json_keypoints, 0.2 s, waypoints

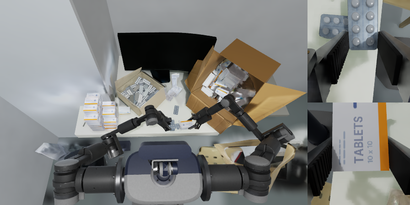R 406 -228 59, -5 50 -86, 99 10 0, 51. L 390 -85 67, 4 -40 -91, -99 -10 0, 34. Camera -93 34 1283, 49 -1 -87, -2 -100 0
{"right": {"points": [412.1, -288.4, 162.2, 370.5, -231.9, 58.7, 440.8, -224.7, 58.5]}, "left": {"points": [385.5, -36.5, 176.6, 363.7, -87.6, 66.9, 417.1, -82.1, 66.8]}}

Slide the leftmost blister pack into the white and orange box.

{"right": {"points": [412.2, -288.4, 162.1, 371.3, -231.8, 58.6, 440.2, -224.7, 58.4]}, "left": {"points": [386.4, -39.2, 176.6, 365.0, -89.8, 67.0, 415.1, -85.0, 66.6]}}
